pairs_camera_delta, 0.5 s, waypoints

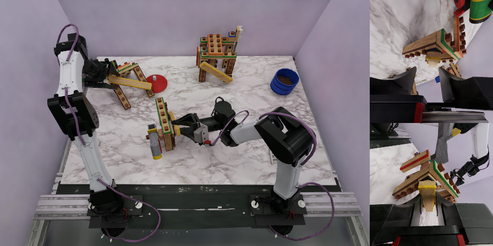R -36 18 813, -98 20 -8, -15 -90 -41, 31. L -310 -183 912, 21 20 96, 13 -98 18, 62. Camera 848, 0 -48 -88

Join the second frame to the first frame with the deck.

R: position x=+0 y=+0 z=+0 rotation rx=+0.1 ry=+0.0 rz=+0.1 grip=-11 | L: position x=+4 y=-9 z=+4 rotation rx=+2.7 ry=+1.7 rz=-0.6 grip=+1
